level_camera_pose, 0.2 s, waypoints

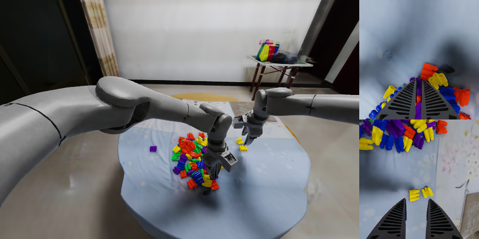R 364 564 594, 11 93 34, 6 -35 94, 54. L 164 632 412, 9 100 0, -84 7 -54, 11. Base. Camera 664, 0 58 81, 100 0 0
R591641399511593534506465594054 L541658353509600500416507446011 B500500500

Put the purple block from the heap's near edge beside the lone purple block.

R591641399511593534506465594055 L541658353509600500416507446000
